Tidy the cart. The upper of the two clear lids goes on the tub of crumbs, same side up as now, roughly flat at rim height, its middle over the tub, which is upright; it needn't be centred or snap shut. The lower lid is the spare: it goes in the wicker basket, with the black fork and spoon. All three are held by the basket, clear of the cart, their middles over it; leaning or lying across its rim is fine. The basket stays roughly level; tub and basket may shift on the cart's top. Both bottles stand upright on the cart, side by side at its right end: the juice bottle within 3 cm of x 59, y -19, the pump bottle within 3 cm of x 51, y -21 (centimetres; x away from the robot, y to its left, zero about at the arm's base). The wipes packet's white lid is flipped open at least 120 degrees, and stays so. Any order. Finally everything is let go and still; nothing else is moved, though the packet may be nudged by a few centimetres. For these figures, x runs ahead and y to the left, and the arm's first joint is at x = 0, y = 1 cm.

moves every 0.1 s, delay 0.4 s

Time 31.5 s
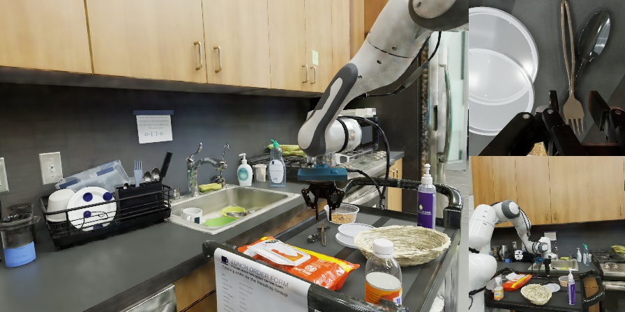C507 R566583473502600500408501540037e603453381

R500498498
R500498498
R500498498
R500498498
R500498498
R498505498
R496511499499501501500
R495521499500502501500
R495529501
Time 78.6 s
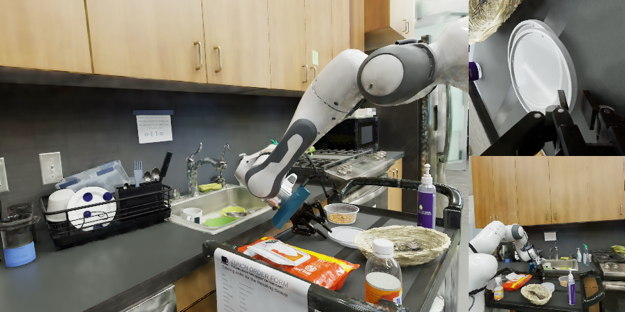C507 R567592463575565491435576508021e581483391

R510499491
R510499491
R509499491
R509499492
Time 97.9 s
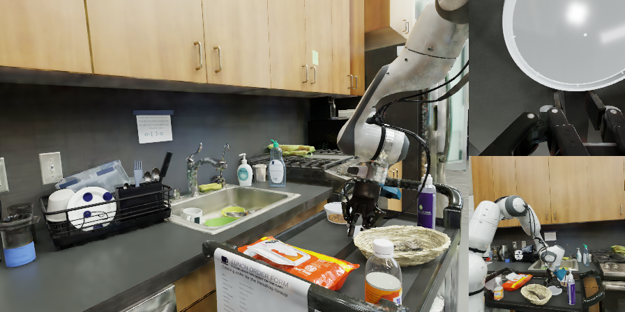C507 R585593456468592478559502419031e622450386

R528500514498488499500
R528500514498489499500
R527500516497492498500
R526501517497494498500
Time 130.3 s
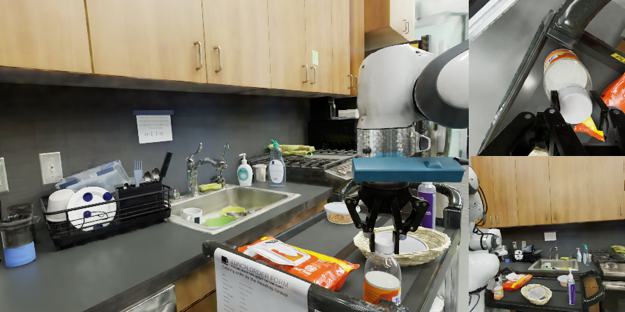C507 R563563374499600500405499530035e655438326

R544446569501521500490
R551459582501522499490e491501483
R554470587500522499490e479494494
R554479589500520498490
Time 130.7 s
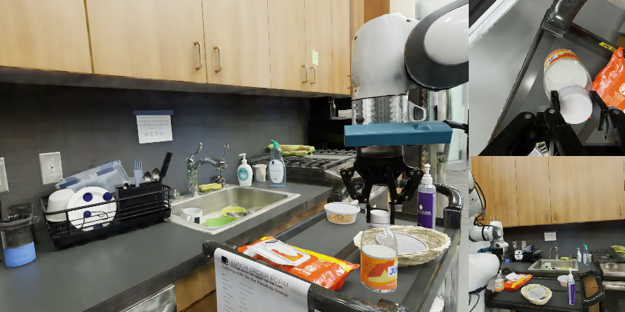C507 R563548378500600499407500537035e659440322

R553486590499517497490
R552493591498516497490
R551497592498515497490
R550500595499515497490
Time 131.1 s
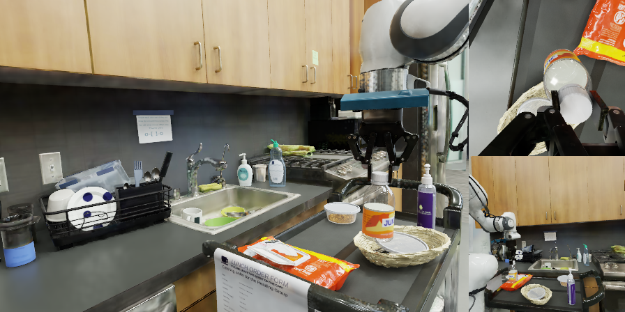C507 R575536401497600501419497558035e659441318

R549501597499514497490
R549503598499515497490
R549505598499515497490
R548510598499516497490
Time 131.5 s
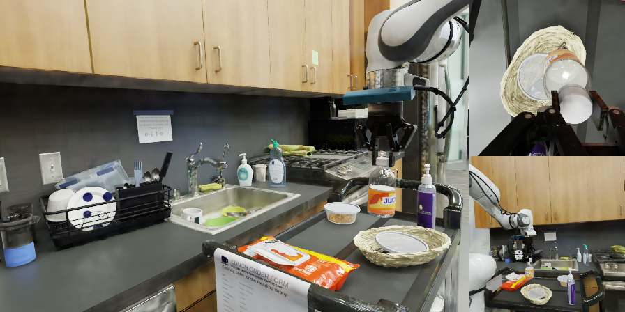C507 R590533426497600500432498573035e650437326

R546514597499517498490
R544522595499519499490
R544528594499520499490
R537537579499519499490
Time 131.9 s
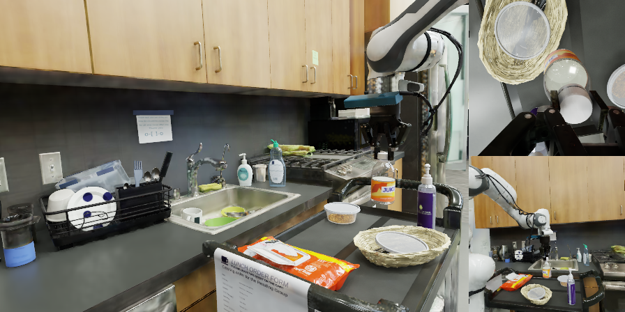C507 R604534453499600501447499585035e640434342

R531543566499517499490
R519546543499511500490
R511545527500507500490
R507537514500504500490
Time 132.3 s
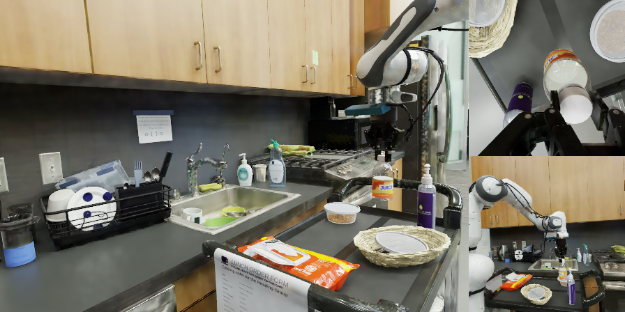C507 R617540478499600501466499594035e629438363

R505528507
R504516504
R504508503
R504504502
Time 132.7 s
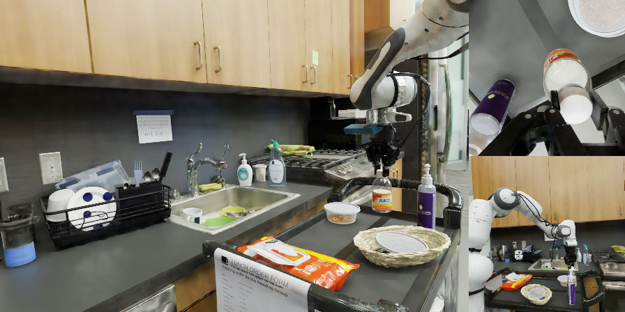C507 R622555491501600499477501597035e622445379

R504502501
R504502501
R504502500
R504501500
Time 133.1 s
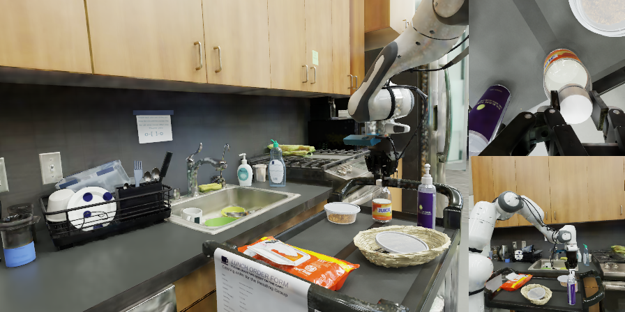C507 R622563492502600499478502598035e620448383

R504500500
R504500500
R504500500
R504500500
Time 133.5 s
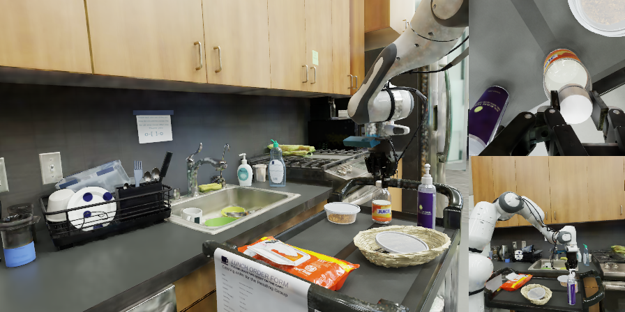C507 R622564492502600499479501598035e620449384

R504500500
R503500500
R502500499
hold
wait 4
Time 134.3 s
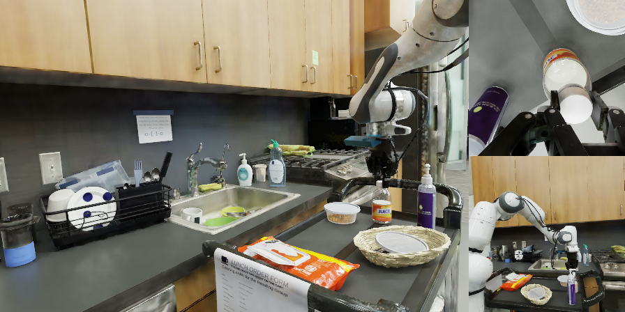C507 R623564492501600499480501598035e620449384

R501500498
R500500498
R500500497
R500500497500500500528
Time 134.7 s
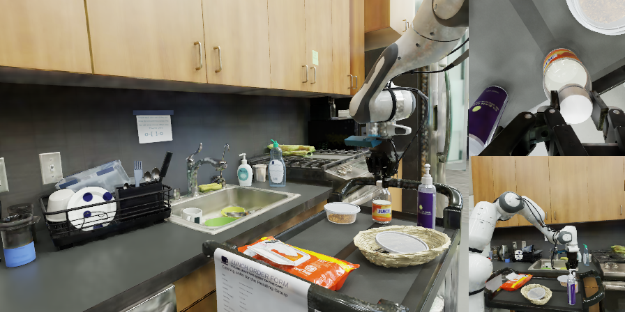C507 R623564493500600500479500598035e620449384

R500500497500500500528
R500500497500500500528
R500500497500500501521
R499499497499500501512
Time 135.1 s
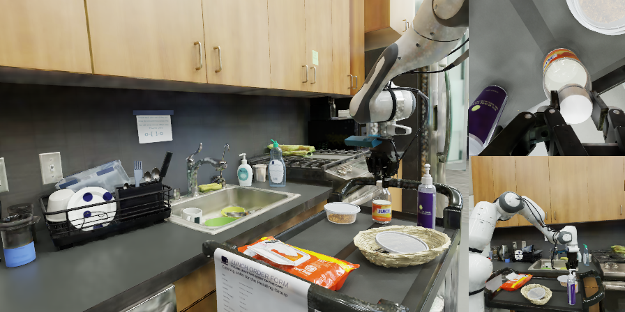C507 R623564493500600500479500598035e621449384

R499498497
R499497497
R498497497
R498497497
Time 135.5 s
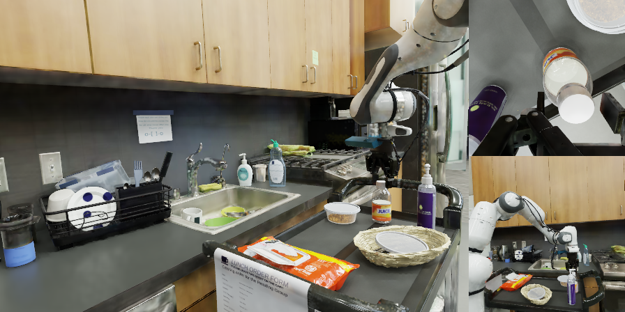C507 R623564493500600500478500598061e621449384

R498497497
R498497497
R498497497
R498498497
R499498497
R499498497
R500492497
R500486497
R500467497
R501450497
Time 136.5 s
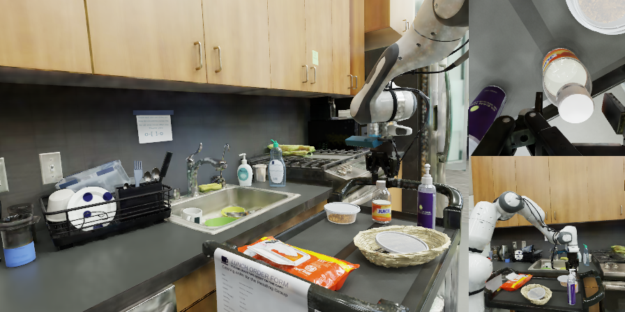C507 R623564493500600501478499598063e621448383

R506427494500496499500
R513410490500492497500
R527408477500486497500
R539412465499481497500
R554444449499476497500
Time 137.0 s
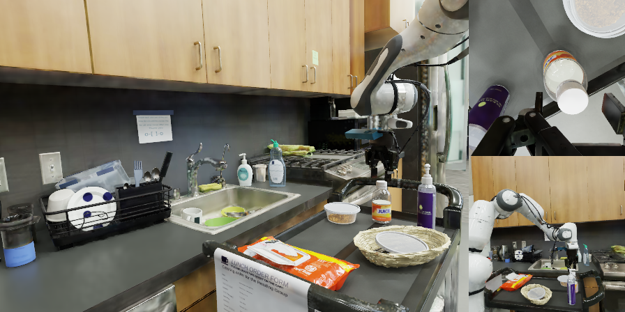C507 R622556492497600500478499598063e623446380

R565473437499472497500
R558509440499472497500
R546532446499474498500
R527542466500482498500
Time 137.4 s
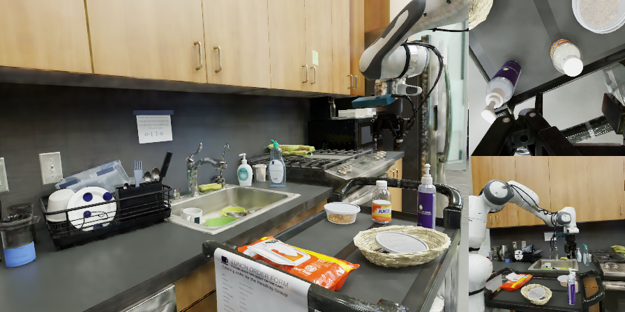C507 R628529486498600501464498593063e629440368

R514544483501489498500
R507534495501495497500
R505525501501497496500
R506514504502499496500
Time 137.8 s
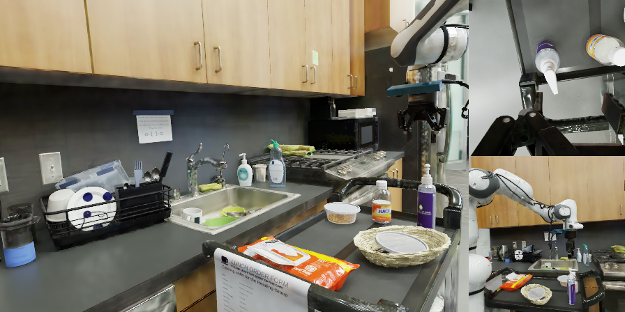C507 R644528470497600499441499580063e637435354

R507508506502499496500
R507504507501500496500
R507503507501500496500
R507502507501500496500
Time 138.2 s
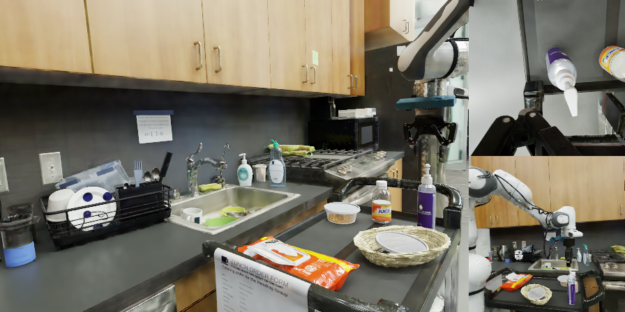C507 R645537466497600499435499576063e639435352

R507502507501500496500
R507502507501500496500
R507502507501500496500
R506503506
R505503505
R503503503
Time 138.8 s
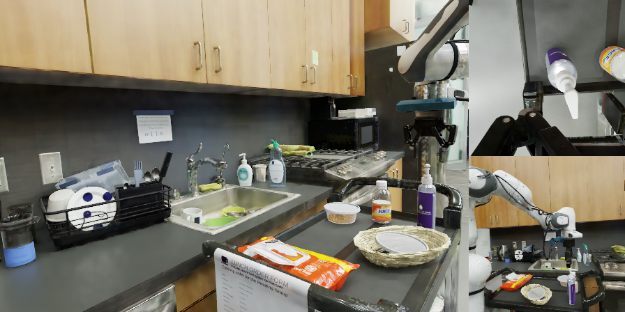C507 R645538466497600499435499576063e639435352

R503502503
R502501503
R502500502
R502500502
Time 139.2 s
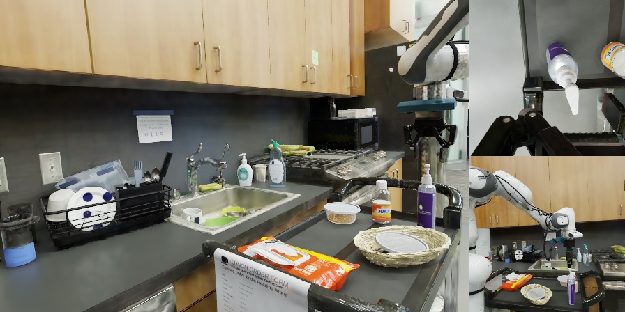C507 R646539467499600500434499575063e638435352

R502500502
R502500502
R502500502
R502500502
R501500502
R501500502
R501500502
R501500502
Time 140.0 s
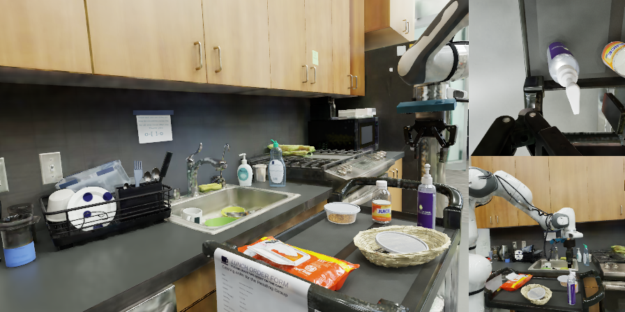C507 R646539467500600500434500576063e638435353

R500499502
hold
hold
hold
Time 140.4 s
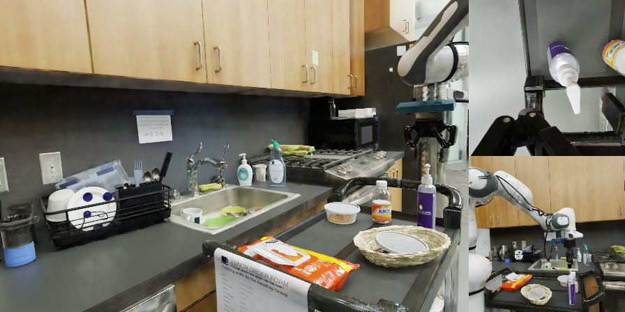C507 R646539467500600500435500576063e638435353

hold
R499500497500495501500
R497500495499490501500
R496500492499484501500
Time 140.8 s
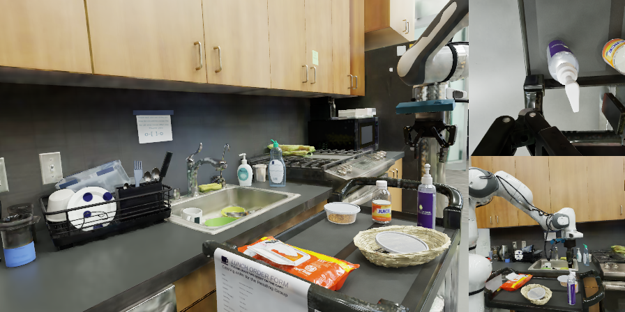C507 R647539468500600500435500576063e638435353

R495500488499479501500
R495510487499481501500
R496519487500485501500
R497530488500490501500
R498538490500493501500
R499539492500495501500
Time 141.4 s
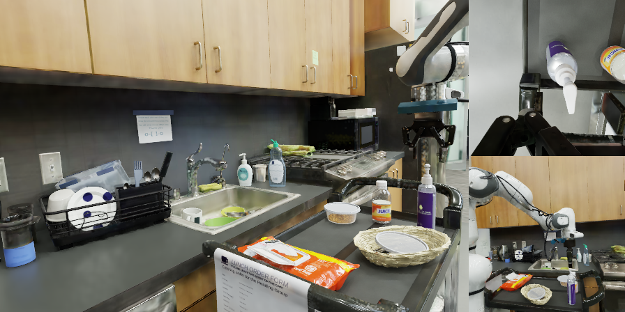C507 R646539467501600500426501567063e638435354

R499537494500497501500
R498528496500497502500
R497520496501498503500
R496512497501498504500
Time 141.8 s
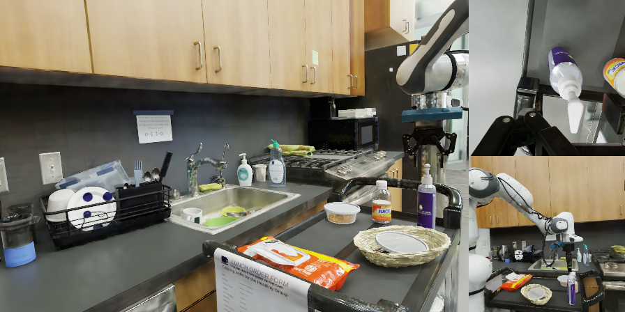C507 R645546465501600500421501561063e638436355

R496506496501498504500
R496503496501498504500
R496503496501498504500
R495503495501498504500
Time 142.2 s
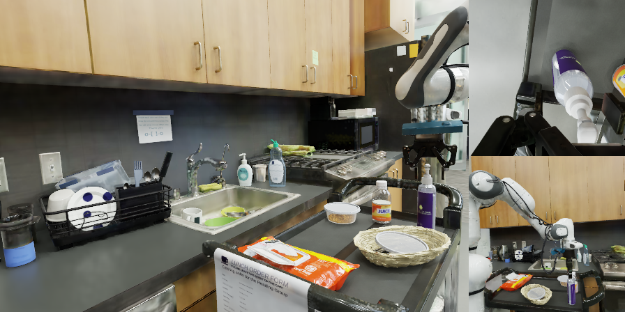C507 R646554465503600499420503560063e636436358

R495503495501499504500
R495503495500499503500
R495503495500499503500
R495503495500499503500
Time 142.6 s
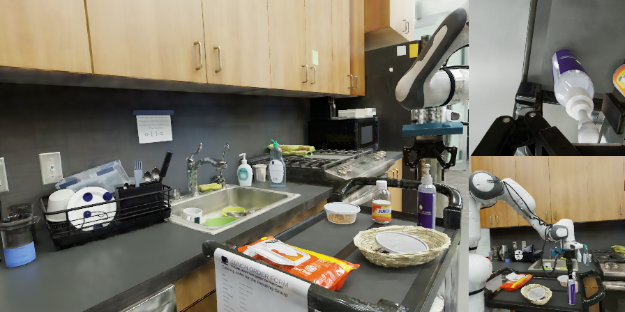C507 R646555465503600499420503560063e636436359

R496503495500499503500
R496503495500499503500
R496502495501499503500
R497502496501499503500
R497501496501499503500
R497501496501499503500
R497501496501498503500
R497501496501498503500
R497501496500499503500
R497501496500499503500
R497501496500499503500
R497501496500499503500
R497501496500499503500
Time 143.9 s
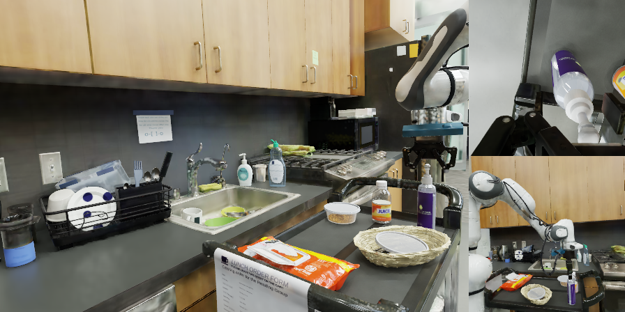C507 R646555465503600499420502560063e636436359

R497501496500499503460
R497501496500498503460
R497501496500498503460
R498500496500499502460
R498500497501499502460
R498500497501499501469
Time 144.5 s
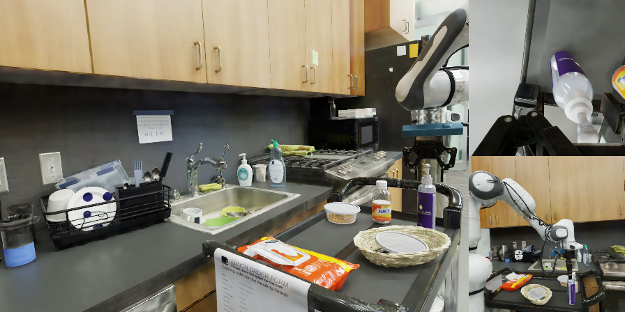C507 R645555465502600499420502560056e636436359

R498500497501499501473
R498500497501499501473
R498500497500499501473
R499500496
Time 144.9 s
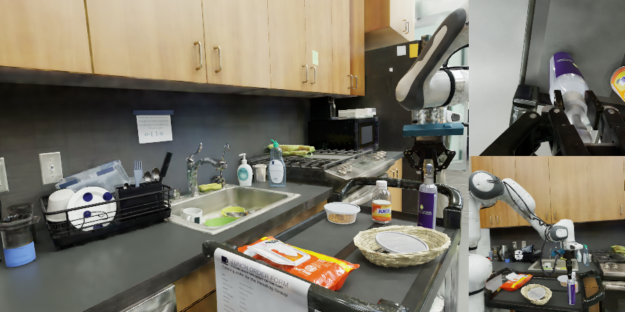C507 R645555465501600499420501559027e636436359

R499500496
R499500496
R499500496
R499500496
R499500496
R498494497
R499488497
R491476509
R483464520
R474469534
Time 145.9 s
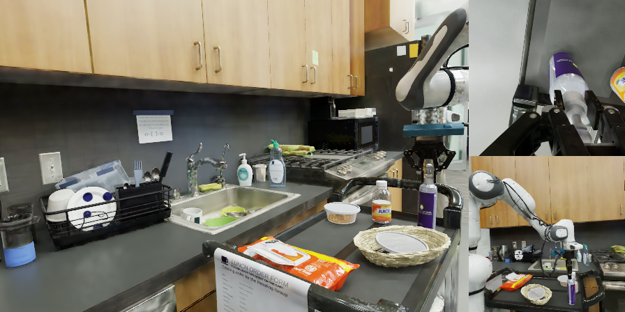C507 R645555465501600499419501559027e636436359

R468478544
R475497537
R485514528
R494519518498502498490
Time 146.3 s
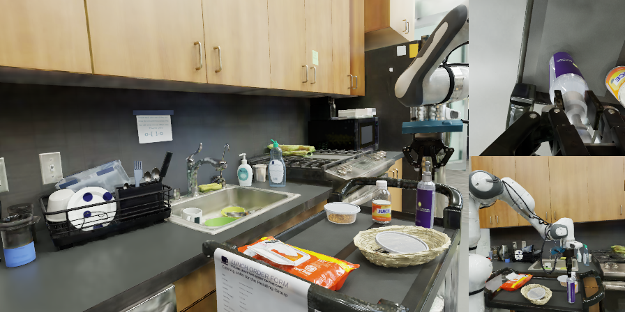C507 R643552466500600500418500558027e636436358

R498516515499502499490
R499509514
R499505513
R499502513
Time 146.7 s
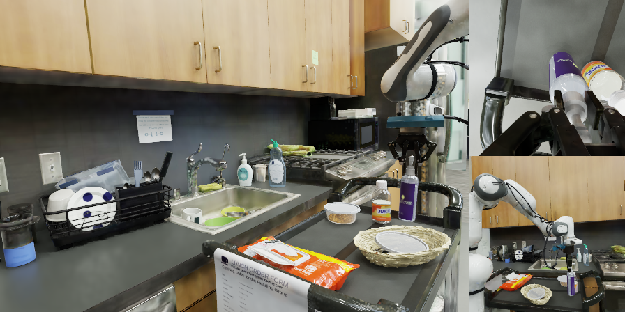C507 R636550473499600500418499557027e633437362

R500502512
R500501512
R500500511
R500500511
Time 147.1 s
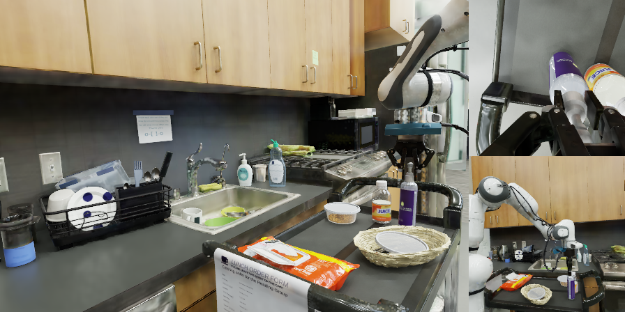C507 R636555474499600499419500558027e631439366

R500500511
R500500511
R500500511
R500500510
R500500509
R500500506
R500500504
R500500502
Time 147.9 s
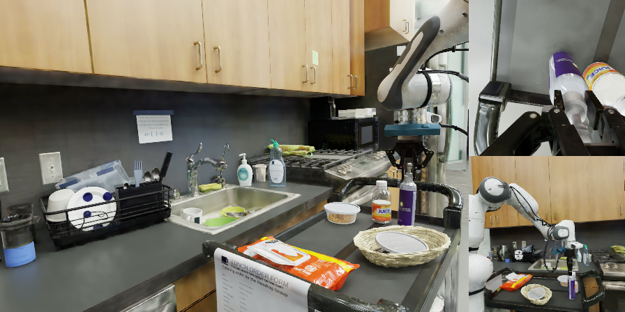C507 R635555475499600500419499559027e630439367

hold
hold
R501500501499500499536
R501500501499500499536
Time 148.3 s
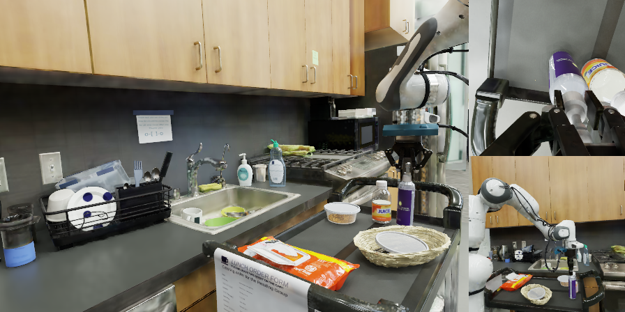C507 R635555476499600500419499559027e630439368

R501500501499500499536
R500500500499500499527
R500501499499500500518
R500501498499500500509
R501500498
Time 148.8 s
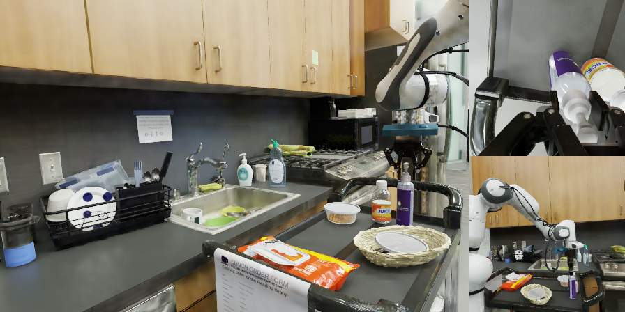C507 R635555477499600501419499559040e630439368

R500500498
R500500498
R500500497
R500500497
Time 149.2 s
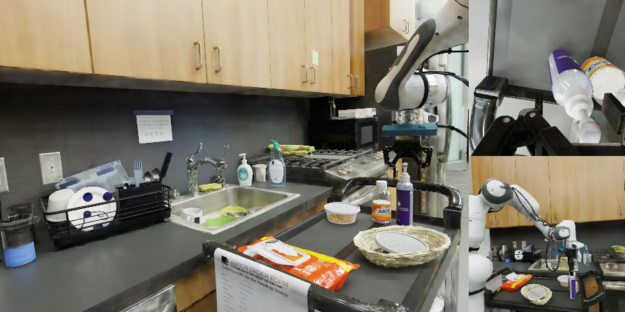C507 R636555477499600501419499559063e630440368

R500500497
R499500497
R499500497
R499500497
R500494497
R500488497
R500471497
R500456496
R500441495
R502433493
R503439491
R503448490
R503464490499502498500
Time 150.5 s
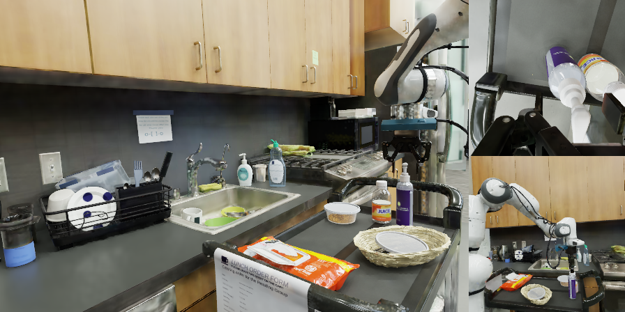C507 R635549479499600500419499558063e630439367

R503477491499503497500
R503488492498503497500
R502494492498503497500
R502496492498502497500
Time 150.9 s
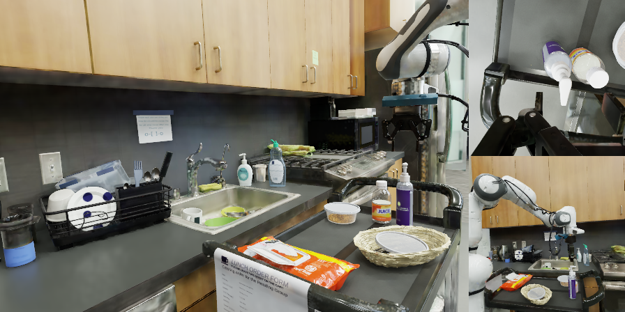C507 R635532479497600501418497557063e633437362

R503497493499502497500
R503497493499502497500
R503497493499502497500
R503497493499502497500
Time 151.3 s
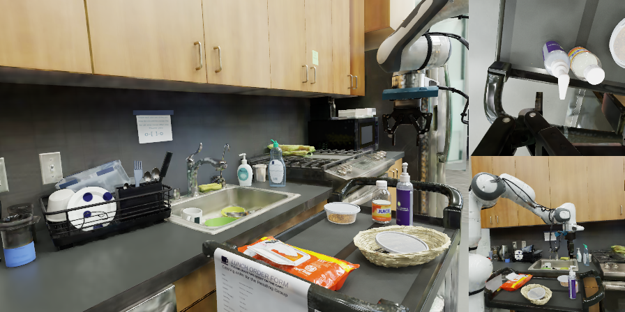C507 R635529479497600501418497557063e634437360

R503497493499502498500
R503497493499502498500
R503496493499502498500
R503497493499502498500
R503497493499502498500
R503497493499502498500
R503496493499502498500
R503497493499502498500
R502496494499502498500
R502496494
R502496494
R502496494
R502496494
